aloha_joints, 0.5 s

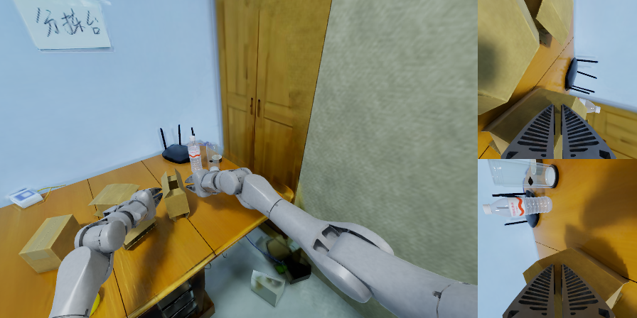R joints -10 3 -46 -59 128 -2 -31, 706 247 130, 58 65 -49, -49 -20 -85, 11. L joints 59 12 -14 -108 -114 4 35, 656 358 127, 92 -1 -38, 38 16 91, 11. Base. Camera 48 24 652, 85 0 -52, 0 -100 -1
[1.030, 0.211, -0.243, -1.890, -1.988, 0.077, 0.615, 0.09, -0.167, 0.053, -0.798, -1.022, 2.230, -0.027, -0.545, 0.10, 0.000, 0.000, 0.000]

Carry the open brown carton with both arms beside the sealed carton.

[1.025, 0.204, -0.230, -1.889, -1.972, 0.068, 0.612, 0.10, -0.168, 0.066, -0.807, -1.018, 2.222, -0.022, -0.541, 0.10, 0.000, 0.000, 0.000]
